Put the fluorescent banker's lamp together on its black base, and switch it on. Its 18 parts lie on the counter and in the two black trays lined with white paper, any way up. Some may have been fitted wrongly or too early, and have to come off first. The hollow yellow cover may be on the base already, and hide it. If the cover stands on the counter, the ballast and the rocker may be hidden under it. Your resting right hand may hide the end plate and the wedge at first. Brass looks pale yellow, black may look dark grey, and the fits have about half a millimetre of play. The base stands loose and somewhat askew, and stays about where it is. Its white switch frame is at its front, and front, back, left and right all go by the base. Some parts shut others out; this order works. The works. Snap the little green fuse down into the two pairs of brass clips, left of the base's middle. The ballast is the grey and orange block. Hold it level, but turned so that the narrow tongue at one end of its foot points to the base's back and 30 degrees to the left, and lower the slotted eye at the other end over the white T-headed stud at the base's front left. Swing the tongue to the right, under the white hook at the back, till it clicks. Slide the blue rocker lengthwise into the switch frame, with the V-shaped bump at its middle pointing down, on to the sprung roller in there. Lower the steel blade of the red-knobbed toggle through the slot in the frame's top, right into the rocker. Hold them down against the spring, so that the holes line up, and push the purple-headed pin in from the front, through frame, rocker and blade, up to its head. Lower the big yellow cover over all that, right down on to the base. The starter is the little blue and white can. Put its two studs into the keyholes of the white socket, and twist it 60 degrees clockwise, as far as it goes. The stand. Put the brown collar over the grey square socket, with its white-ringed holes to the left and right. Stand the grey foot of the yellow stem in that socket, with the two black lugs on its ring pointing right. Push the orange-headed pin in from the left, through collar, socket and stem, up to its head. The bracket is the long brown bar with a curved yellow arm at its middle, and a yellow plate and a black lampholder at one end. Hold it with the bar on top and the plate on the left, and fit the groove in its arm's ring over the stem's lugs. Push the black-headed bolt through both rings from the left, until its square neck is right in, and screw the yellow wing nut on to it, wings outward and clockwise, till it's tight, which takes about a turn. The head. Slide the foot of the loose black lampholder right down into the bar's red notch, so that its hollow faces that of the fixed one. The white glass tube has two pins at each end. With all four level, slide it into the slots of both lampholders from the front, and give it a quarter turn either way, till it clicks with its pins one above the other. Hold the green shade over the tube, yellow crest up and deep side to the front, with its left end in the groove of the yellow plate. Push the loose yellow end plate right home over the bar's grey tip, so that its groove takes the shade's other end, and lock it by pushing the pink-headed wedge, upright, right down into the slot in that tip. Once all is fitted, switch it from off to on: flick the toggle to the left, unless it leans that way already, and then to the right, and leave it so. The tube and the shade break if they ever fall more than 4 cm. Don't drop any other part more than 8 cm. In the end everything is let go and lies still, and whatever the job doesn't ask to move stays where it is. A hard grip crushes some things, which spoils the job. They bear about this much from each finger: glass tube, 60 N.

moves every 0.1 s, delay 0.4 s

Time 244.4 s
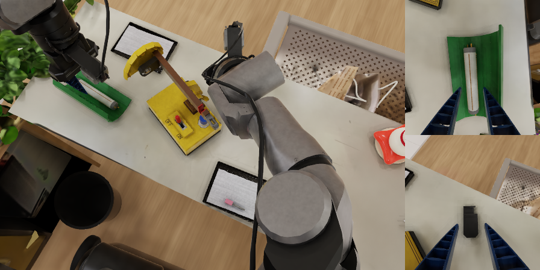C574 R518678343497584554600500507042e533589249 L430676332514596475443487419036e390596294

hold
R499510504
R498519508
R498521507
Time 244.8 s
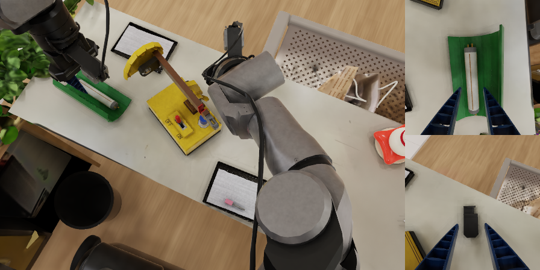C574 R518678343497584554600500507042e533590249 L430676332514596475443488419036e390596294

R499518506e493526501
R500510504e498518499
R498505500
R500500500500500501460
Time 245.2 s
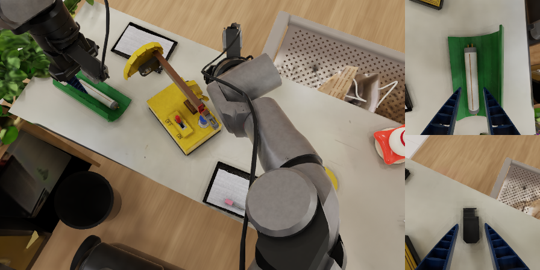C574 R518684346497584554600499507042e530594250 L430676332515596475443488419036e390596294

R500499500500500501460
R502500500500500500472
R502500500500500500473
R502500500500500500473
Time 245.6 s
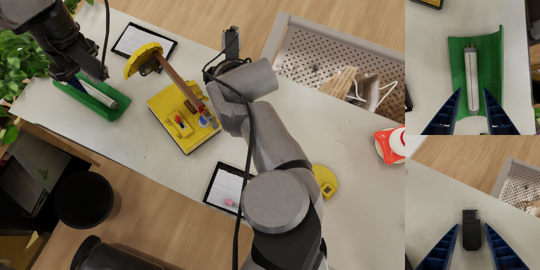C574 R517686346496584554600500507029e529599250 L430676332515596475443488419036e390596294

R501500500500500500473
hold
hold
hold
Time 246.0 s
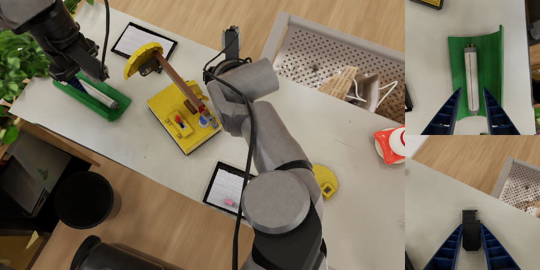C574 R517686347496584554600500507028e530598250 L430676332515596475443488419036e390596294

hold
R500488499
R500477498500500502490
R503461489503497509490
R504454477504496516490
R504447468505497523490
R495446464506496529490
R491445463508499532490e545512439
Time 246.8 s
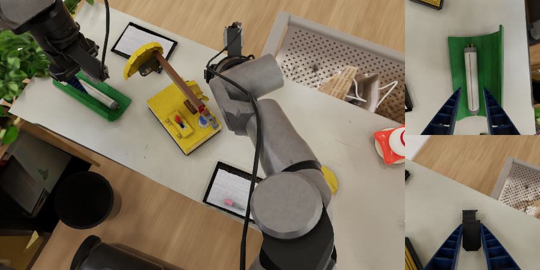C574 R517679344490583554599506509028e536595245 L430676332515596475443488419036e390596294

R488447463509502534490e536519439
R486447463510505535490
R489447464510508535490
R489448464509512536490
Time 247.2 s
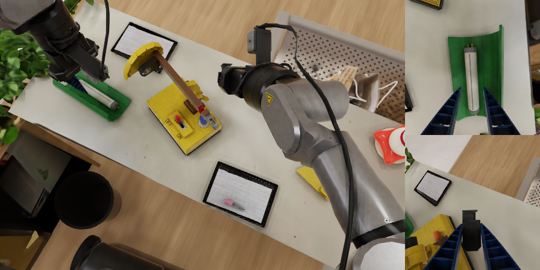C574 R516656331458568560589542515028e555592226 L430676332515596475443488419036e390596294

R490451465508516537490
R492463465506521535490
R493473466504525534490
R490489471501523528490
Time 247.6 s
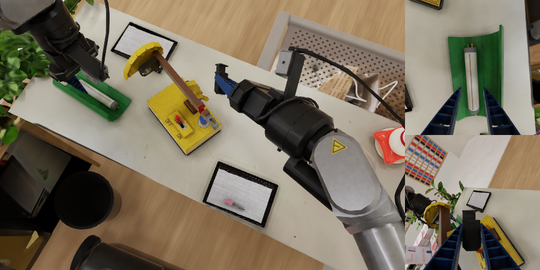C574 R510632317439530573559579517028e564600202 L430676332515596475443488419036e390596294

R490500477499521523490
R483515484498518517490
R475525487497517514490e463553492
R476525491496512511490e467541498
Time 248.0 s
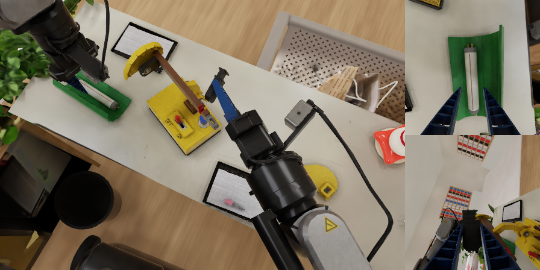C574 R507619305460500591522597510028e561616181 L430676332515596475443488419036e390596294

R479518494498506508490
R490509498499503504490
R496504499
hold
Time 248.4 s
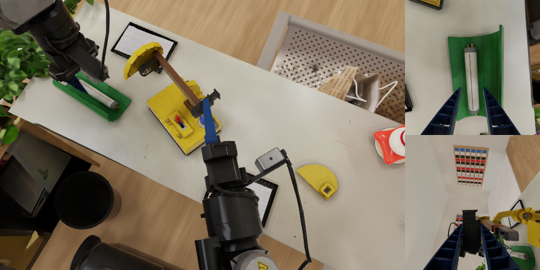C574 R501627300483498599505600503028e550633174 L430676332515596475443488419036e390596294

R498499500
R498499500
R498499500
hold
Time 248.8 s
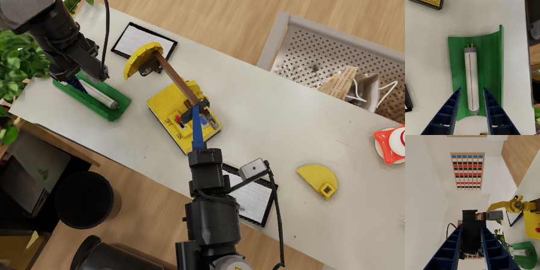C574 R499630299486499599502600502028e545639174 L430676332515596475443488419036e390596294

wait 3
R500503500
R500506500498499499490
R501506500
R501502500
hold
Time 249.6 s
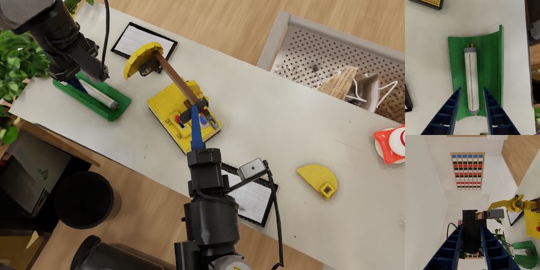C574 R498629299486498599502600502028e545639174 L430676332515596475443488419036e390596294

hold
R500504500
R500506500
R501508500
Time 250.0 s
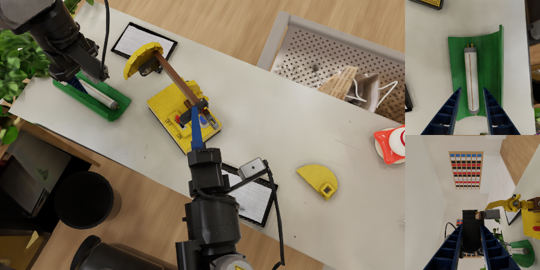C574 R498631299485500599502600500028e545638174 L430676332515596475443488419036e390596294

R501508500
R501505500
R500502500
hold
hold
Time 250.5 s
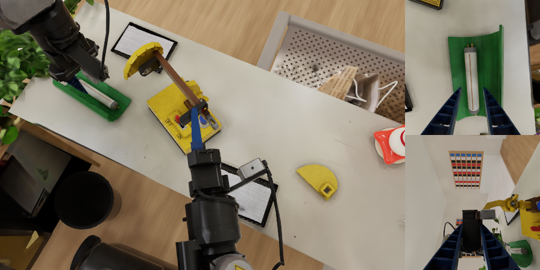C574 R498633299485500599503600500028e544639174 L430676332515596475443488419036e390596294

R500507500
R500513501501500501490
R500514501
R501511500
R501505500
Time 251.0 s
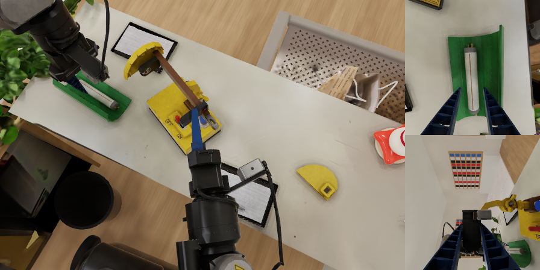C574 R498634299485500599503600501028e543640173 L430676332515596475443488419036e390596294

R501502500
R501502500
R501502500
R500502500
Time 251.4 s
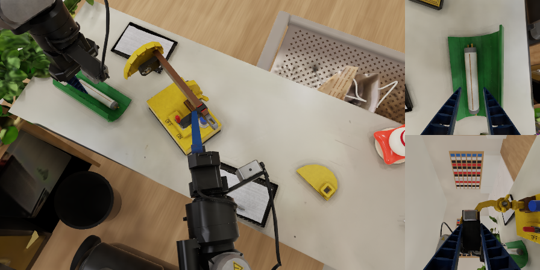C574 R498637300485499599502600501028e540642171 L430676332515596475443488419036e390596294

R500502500
R500502500
R500502500
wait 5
R500502500499500500514
R500502500499500500512
R500501499500500500510
R500497500
R501497500
R501497500
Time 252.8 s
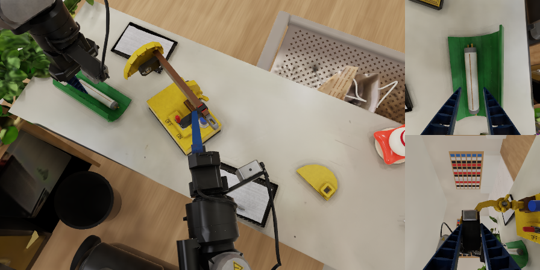C574 R498639300485500599502600500038e540642171 L430676332515596475443488419036e390596294

R500498500
hold
hold
hold
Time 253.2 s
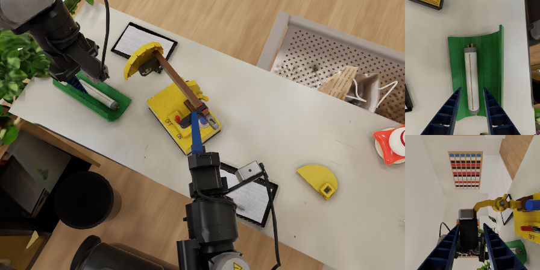C574 R498638300485500599502600501038e540642171 L430676332515596475443488419036e390596294

L501510498
L502519496499500501500
L501523494
L501520495
L500512497
L499505498e503499500
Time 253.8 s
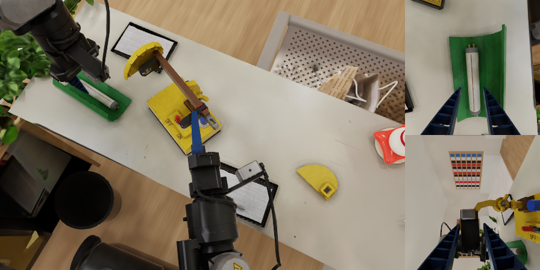C574 R498638300485499599502600501038e540642171 L431679332514596475443487419036e391597294

L500502499499500500464
L499500501500500500464
L500500500500500500477
L500500499500500500477
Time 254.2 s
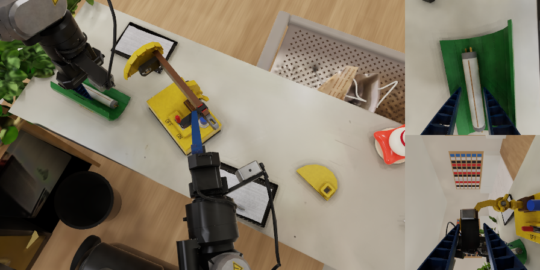C574 R498638300485499599502600501038e539642171 L431684330514596474443487419036e392599294

L500501500500500500477
hold
hold
hold
